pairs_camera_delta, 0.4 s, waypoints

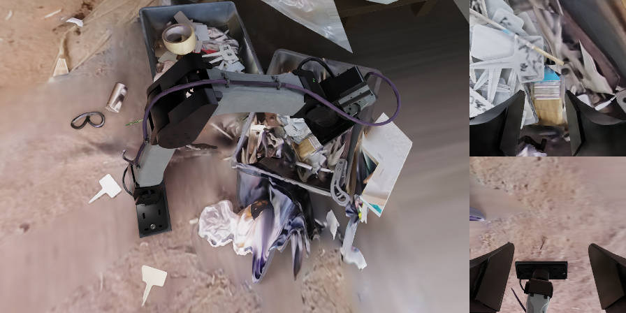R 150 393 350, 47 22 86, 20 92 -35, 87. L 229 -67 781, 49 10 87, 45 82 -35, 47. Camera 772, -3 -36 -93

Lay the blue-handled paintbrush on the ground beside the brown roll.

R: position x=+0 y=+0 z=+0 | L: position x=-4 y=+20 z=+40 rotation rx=-1.0 ry=-4.7 rz=+1.1 grip=+1
